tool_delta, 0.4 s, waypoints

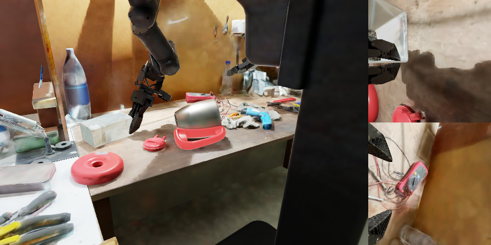R 238 242 1271, -62 59 52, 65 2 76, 95. L -219 387 885, -37 86 -36, 69 0 -72, 4. Camera 410, 0 37 93, 100 0 0

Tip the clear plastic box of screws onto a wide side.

L500500504500498499524
